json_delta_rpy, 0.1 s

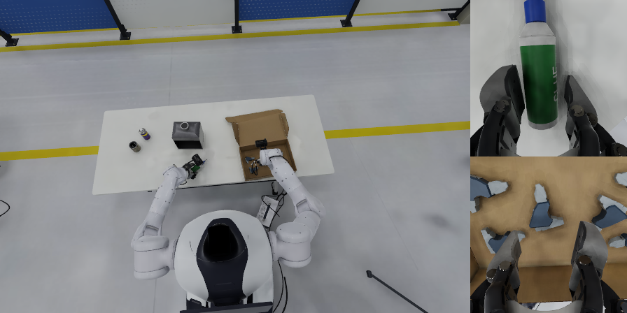R 476 -252 56, 27 1 -96, 6 -100 1, 59. L 470 177 21, 42 -30 -85, -81 -55 -21, 46. Camera 2 -45 1335, 38 -3 -93, -8 -100 -1

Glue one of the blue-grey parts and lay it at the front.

{"right": {"grip": 0.50}, "left": {"position": {"x": 0.5, "y": -1.5, "z": -0.8}, "rotation": {"roll": 2.4, "pitch": 2.7, "yaw": 0.7}}}
